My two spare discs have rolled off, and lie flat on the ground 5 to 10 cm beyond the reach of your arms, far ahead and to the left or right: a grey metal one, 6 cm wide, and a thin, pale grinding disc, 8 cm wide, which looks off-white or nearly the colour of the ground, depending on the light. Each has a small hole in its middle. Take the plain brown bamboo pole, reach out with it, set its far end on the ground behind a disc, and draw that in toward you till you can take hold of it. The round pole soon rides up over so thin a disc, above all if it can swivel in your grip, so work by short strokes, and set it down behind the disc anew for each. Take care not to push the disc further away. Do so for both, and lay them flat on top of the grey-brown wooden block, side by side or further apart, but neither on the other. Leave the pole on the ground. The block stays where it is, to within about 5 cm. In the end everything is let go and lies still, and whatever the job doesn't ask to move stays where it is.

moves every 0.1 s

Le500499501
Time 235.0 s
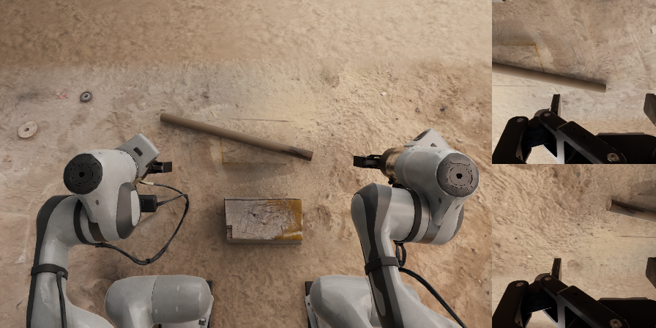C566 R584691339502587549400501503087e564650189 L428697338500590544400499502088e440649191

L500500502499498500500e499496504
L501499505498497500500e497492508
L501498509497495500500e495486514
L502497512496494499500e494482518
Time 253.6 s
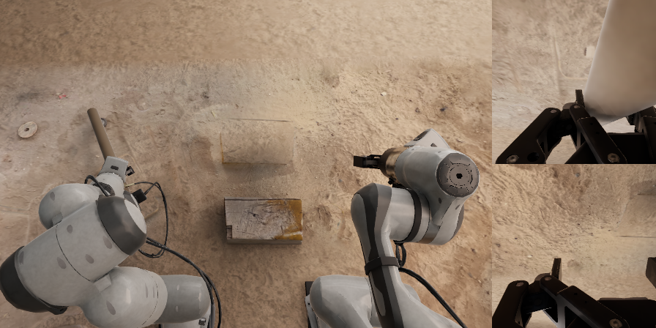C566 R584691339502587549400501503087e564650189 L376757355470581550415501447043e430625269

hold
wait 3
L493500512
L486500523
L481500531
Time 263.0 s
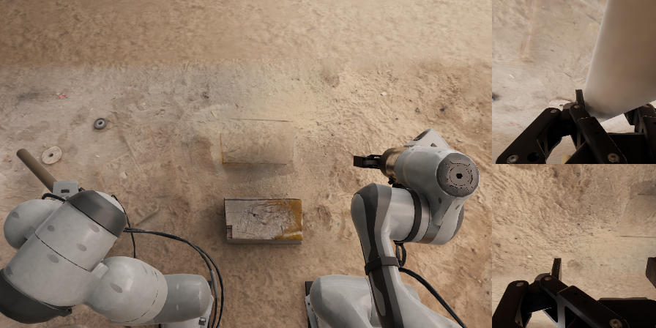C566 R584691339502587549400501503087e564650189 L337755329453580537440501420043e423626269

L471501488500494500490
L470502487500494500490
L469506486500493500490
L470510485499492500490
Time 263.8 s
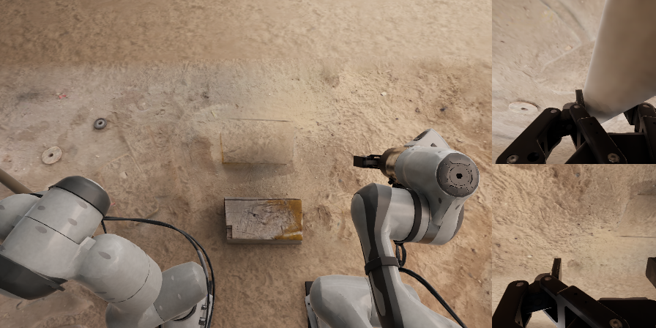C566 R584691339502587549400501503087e564650189 L321764320451582529450501413043e413632278

L501537496497500495490
L505537499497499495490
L504531499498499496490
L503524498498500497490
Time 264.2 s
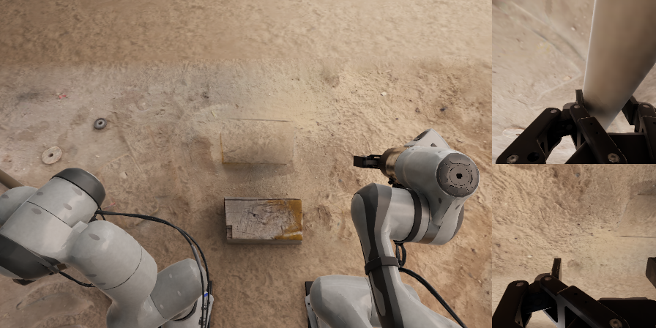C566 R584691339502587549400501503087e564650189 L323777319455586526450501413043e406639285

L502519497
L502517497498500498490
L502516498
L502514499
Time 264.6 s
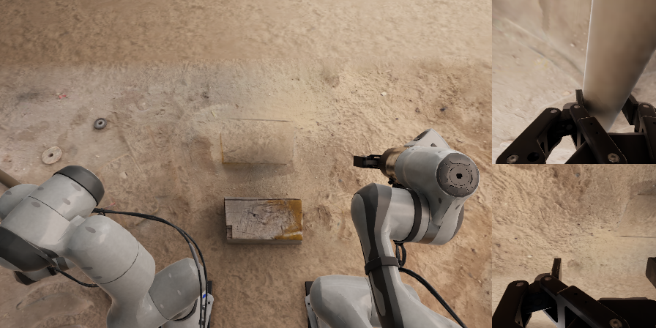C566 R584691339502587549400501503087e564650189 L323782319457587526450501413043e402642288

L502511498499499498490
L502509498e494502497
L501509497
L501509496
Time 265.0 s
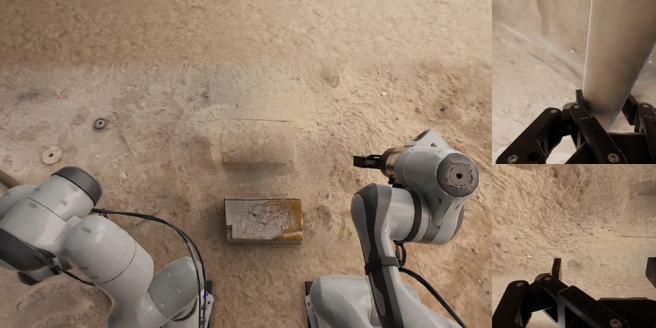C566 R584691339502587549400501503087e564650189 L323785319458587526450501413043e401644289

L502511497
L502510498
L502507498
L502503498
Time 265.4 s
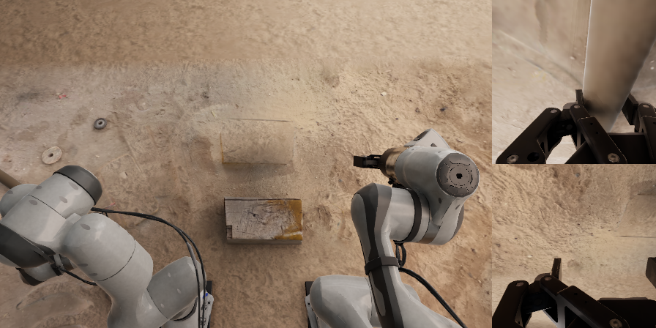C566 R584691339502587549400501503087e564650189 L323787319458587525450501413043e400645290

L501503498
L501503498
L501503498
L501502498
hold
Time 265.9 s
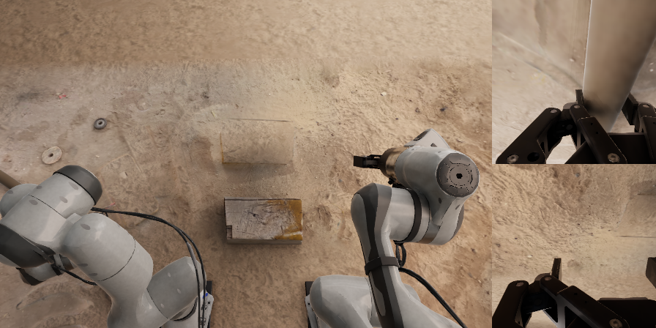C566 R584691339502587549400501503087e564650189 L324787319458587525451501413043e400645290

hold
hold
hold
L500500500500500500540
L500500500500500500540
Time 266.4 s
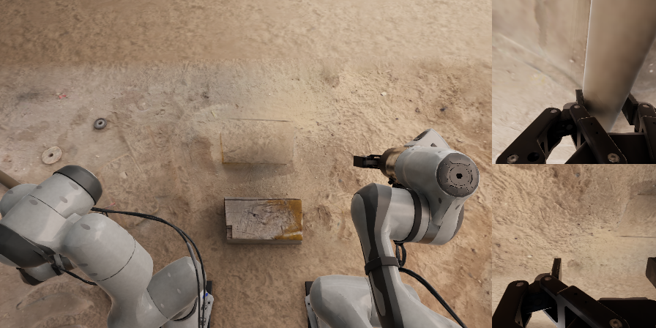C566 R584691339502587549400501503087e564650189 L323787318458587525451501413047e400645290

L500500500500500500540
L501501500499501500537
L502480500499501500528
L502459500500500500519
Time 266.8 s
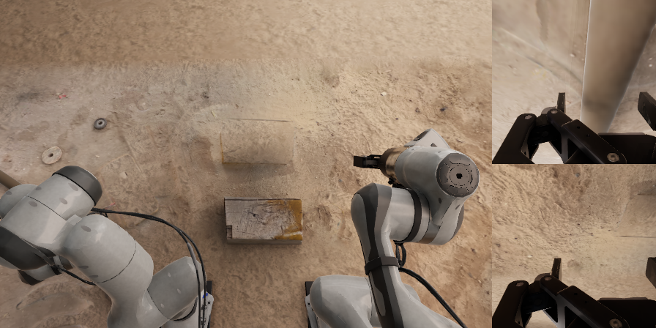C566 R584691339502587549400501503087e564650189 L323782319458587525450501413082e402642286

L501443498500500499510
L502447496
L500473498
L501495500
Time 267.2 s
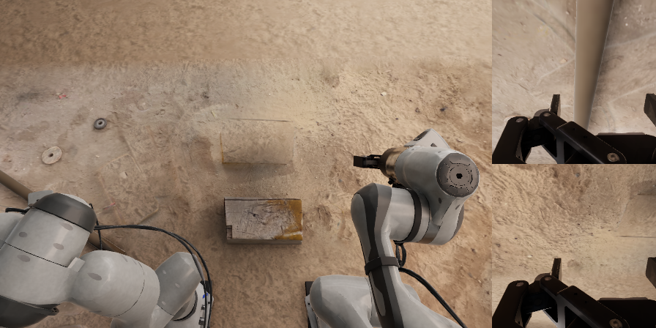C566 R584691339502587549400501503087e564650189 L323764317458587524451501413088e411630268

L503509504
L500503503
L498498500
hold
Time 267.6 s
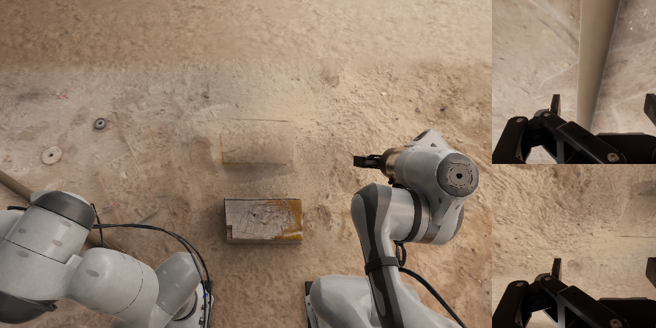C566 R584691339502587549400501503087e564650189 L324766318459588525450501413088e410630269

hold
hold
hold
L496500501499500501500e501501505
L487500505498500502500e498503509
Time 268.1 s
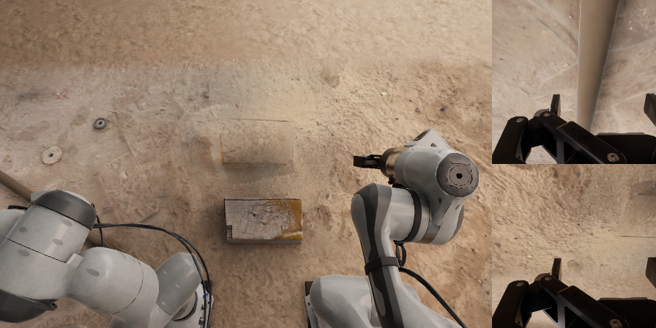C566 R584691339502587549400501503087e564650189 L323766319458587524450500413088e409631270

L475500511497501503500e492507513
L464500516495501504500e487511516
L456500522494501505500e484515520
L452500531494502505500e482518524
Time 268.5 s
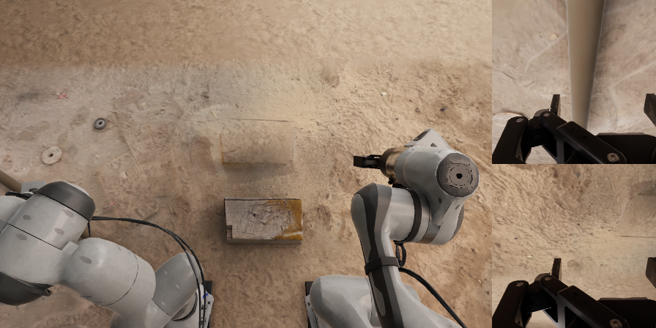C566 R584691339502587549400501503087e564650189 L307765326453586519449491415088e405636277

L450502538495503504500e479523526
L452505542495503503500e477527526
L456507548496503502500e477530526
L459507555497503502500e477533526
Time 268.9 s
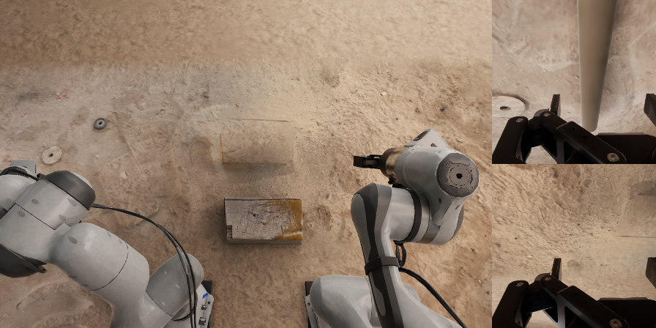C566 R584691339502587549400501503087e564650189 L289767344450585516445483418088e396646287

L466510558499503500500e478536524
L474513559500503498500e479538522
L480514559501503496500e481539520
L486514557502504495500e483539518
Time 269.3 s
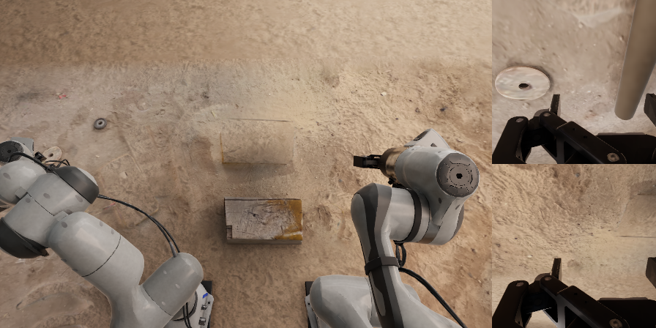C566 R584691339502587549400501503087e564650189 L279772369453586518441485421088e388661296

L492515553504504494500e485539516
L496515548505504493500e487537513
L500513543504504493500e490534510
L502510537504503494500e492529508
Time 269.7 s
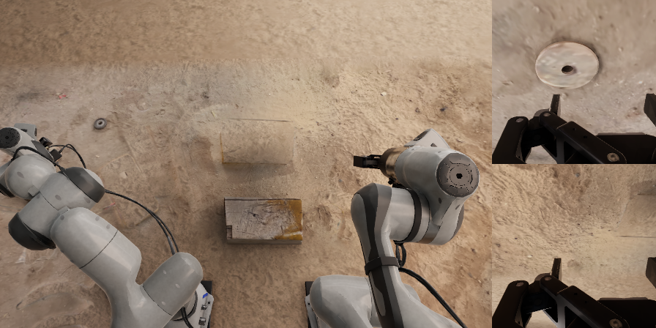C566 R584691339502587549400501503087e564650189 L279778388462589526435495424088e384675302

L502507528504502495500e494523505
L501505519503502496500e496517503
L500503511502501498500e497511501
L500501504e499504500
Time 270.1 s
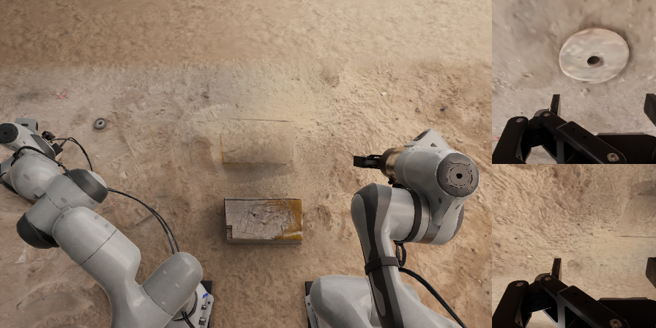C566 R584691339502587549400501503087e564650189 L280780395467589530434500425088e383682303

L500501500
hold
hold
hold
L496511505
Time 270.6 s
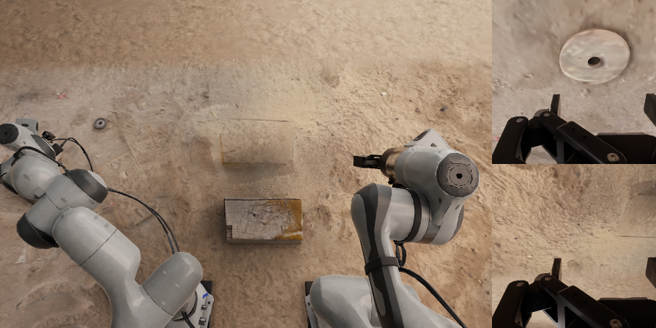C566 R584691339502587549400501503087e564650189 L279780395467589530434500425088e382683304

L493522510
L492529513
L493524512
L496510507
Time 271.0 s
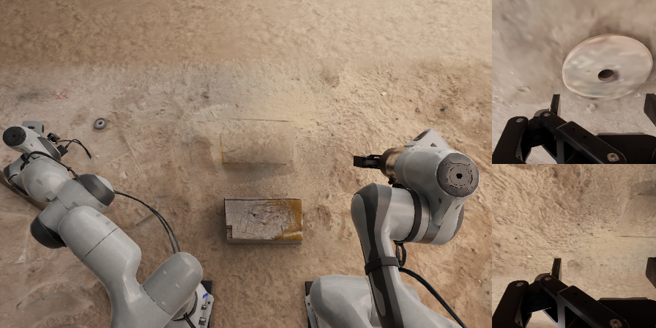C566 R584691339502587549400501503087e564650189 L277790399467589530434501425088e381696306

L498505502
L500506499
L501508498
L501506499
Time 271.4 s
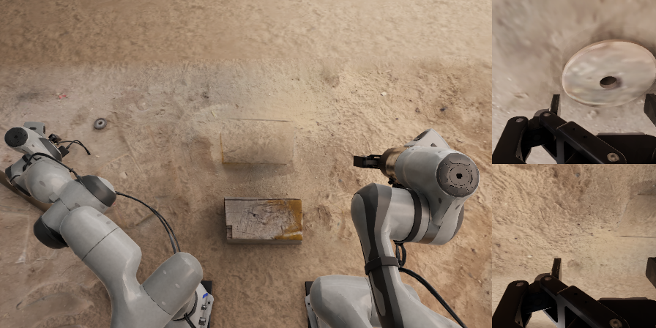C566 R584691339502587549400501503087e564650189 L277793399467589530434501425088e381698306

L504502496
L507500493
L507500493
L505500494
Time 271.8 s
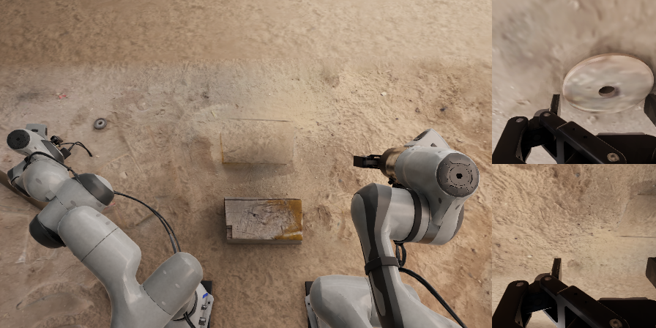C566 R584691339502587549400501503087e564650189 L279793397467589530434501425088e381693305

L504500495
L505500494
L505500495
L504501496
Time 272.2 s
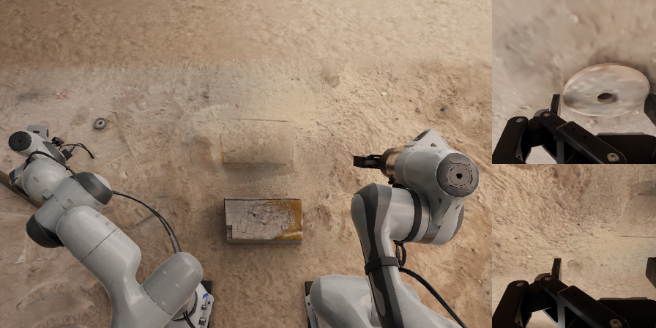C566 R584691339502587549400501503087e564650189 L281793396467589530434501425088e382690305

L503503497
L502502498
L501502498
L501502498499500500481
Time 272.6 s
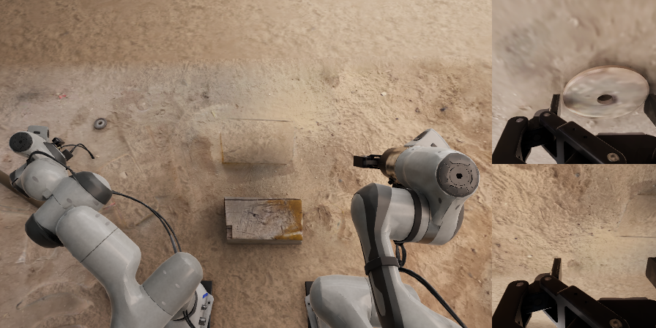C566 R584691339502587549400501503087e564650189 L281793396466589531434501425087e382690305

L501503498499500500481
L502503498499500499484
L501504498500500499486
L501504498500500499486
L501504498500500500486
L501504498
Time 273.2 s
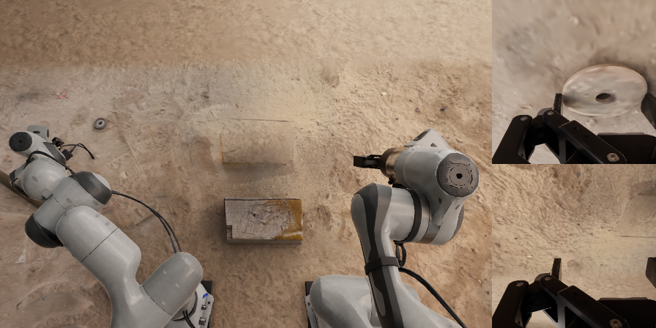C566 R584691339502587549400501503087e564650189 L281793396466589531434501425083e382689305

L501504498
L501504498
L501504498
L501504498
L501504498
L501504498
L501504498
L501504498
L501504498
L501504498
L501494498
L502485498
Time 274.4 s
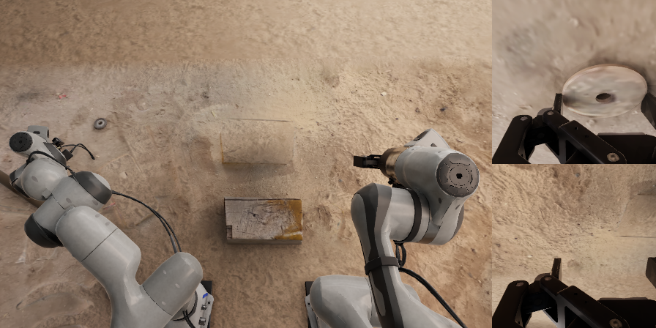C566 R584691339502587549400501503087e564650189 L282792395466589531434501425083e382687305

L505465495
L507450494
L510445491
L510448491
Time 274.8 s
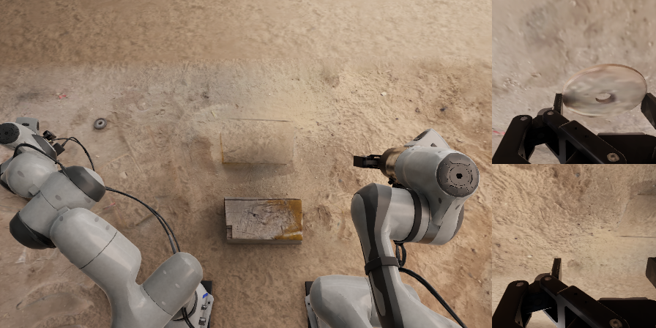C566 R584691339502587549400501503087e564650189 L284773393466589530434501425083e386672301

L510450491
L510449491
L506468495
L502490498
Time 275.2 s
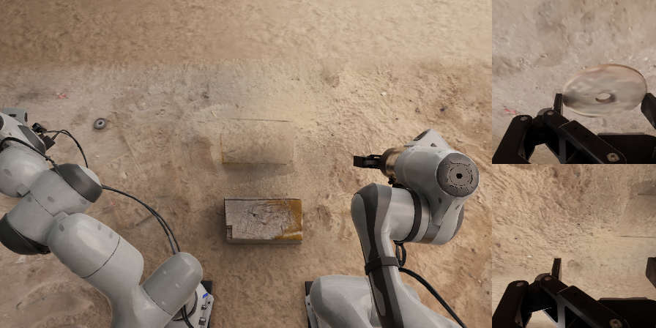C566 R584691339502587549400501503087e564650189 L288757390467589530434501425083e391659297

L498505502
L497501503
L498494502
L499496501
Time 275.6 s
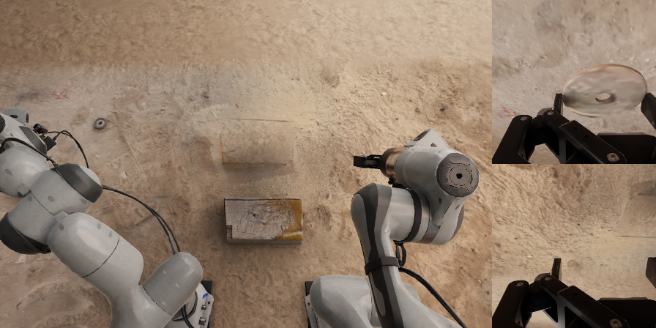C566 R584691339502587549400501503087e564650189 L287758390466589530434501425083e390660297

hold
hold
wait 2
L504499504e501500501
L518499513499502499490e506497504
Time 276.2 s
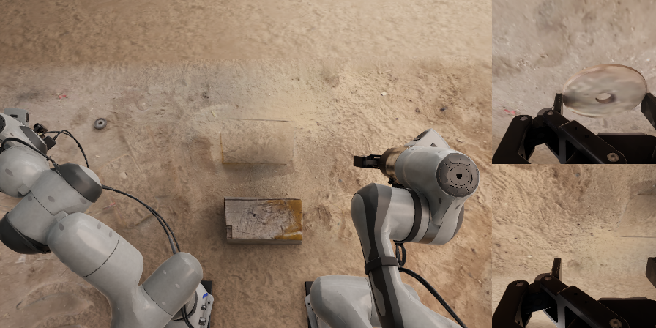C566 R584691339502587549400501503087e564650189 L288758391467589531434501425083e391660298

L539497526499503499490e515492508
L561495537499504498490e524486510
L579494542498505498490e531482511
L595494543497506498490e536480510
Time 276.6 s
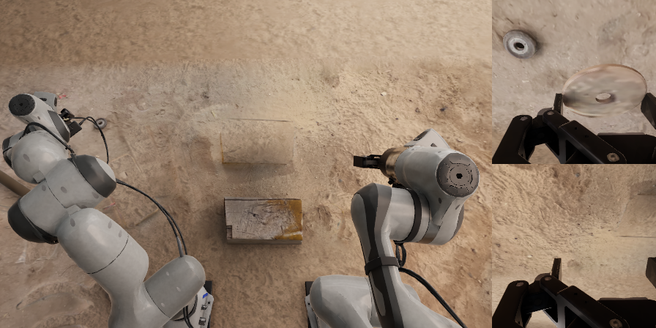C566 R584691339502587549400501503087e564650189 L316756408472591531428502430083e401655302

L611494543497507499490e542478508
L626493538498508499490e547475504
L637494528497508499490e550474499
L646493516497509500490e552474493
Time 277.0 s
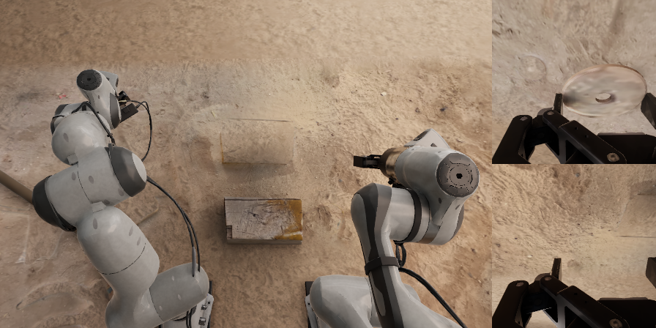C566 R584691339502587549400501503087e564650189 L371754424478592531420501440083e420646304

L652493502497510501490e553473486
L653494485498510501490e551473479
L650496468499510501490e547475472
L644497453500511501490e542476466
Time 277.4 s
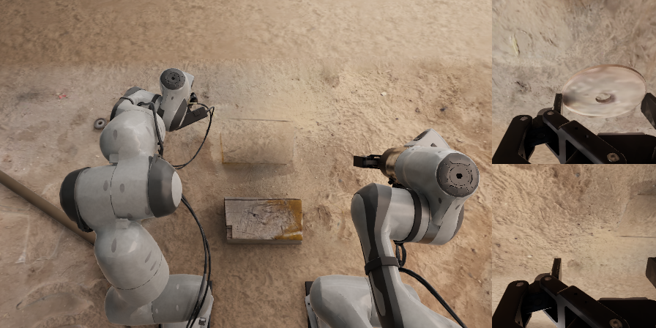C566 R584691339502587549400501503087e564650189 L437752418482593532411499455083e440636296

L636498439500511501490e536478461
L623499427501511502490e529480458
L608500418501511502490e520483456
L594501411502511501490e512485455
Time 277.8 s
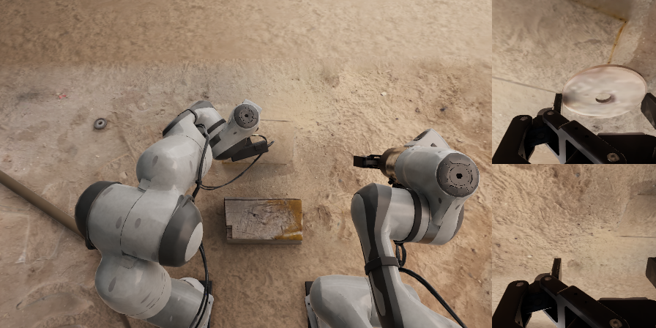C566 R584691339502587549400501503087e564650189 L489752387487592536404498471083e452628279

L578502408502510501490e504487457
L562503409503510501490e497489460
L548504412503510500490e492491464
L535505419503509499490e488493468
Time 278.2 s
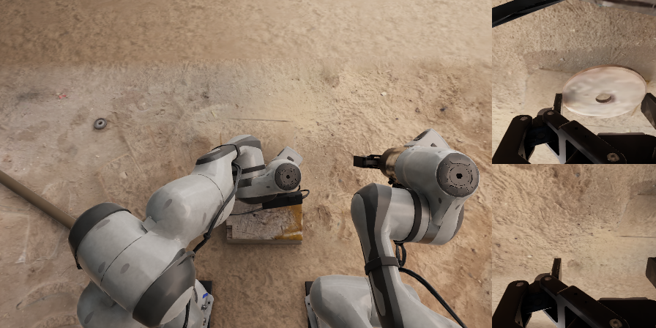C566 R584691339502587549400501503087e564650189 L516753350493591541401498487083e452624264

L525505426503508499490e486495473
L517505435503508499490e485497479
L510504445502507499490e484498484
L504504458502505499490e486498488
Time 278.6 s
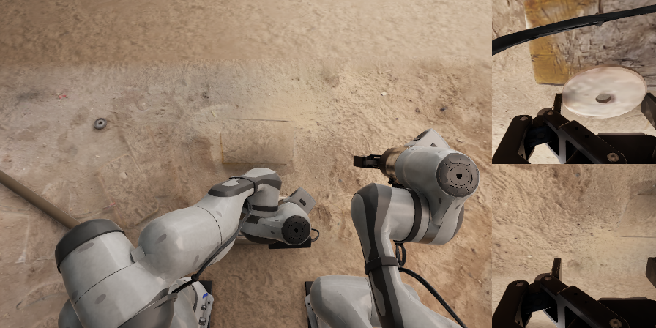C566 R584691339502587549400501503087e564650189 L524755324499590544400500498083e447622255

L502503471501503499490e490499492
L500502484e494500496
L499500495e497500498
hold
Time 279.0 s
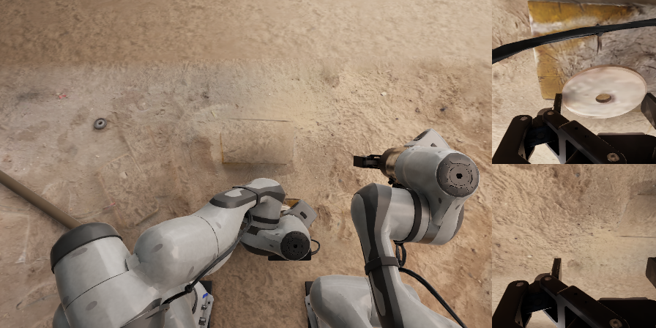C566 R584691339502587549400501503087e564650189 L524756318501590545400501500083e445622254

hold
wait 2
L499508500
L499516500
L500520500
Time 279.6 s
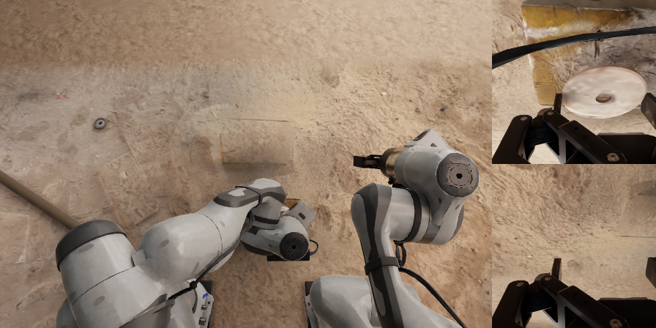C566 R584691339502587549400501503087e564650189 L523760318500590544400500500083e447622255

L502513500
L502507501
L501507500
L501510500
